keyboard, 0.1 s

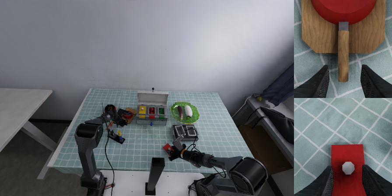R 185 825 314, -40 77 50, 79 0 62, 36. L -187 835 522, 13 95 29, 92 -1 -38, 40. Camera 865, 2 71 70, 100 -2 0

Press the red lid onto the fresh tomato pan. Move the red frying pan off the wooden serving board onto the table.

R> a1 f1 w1 L> f1 x1
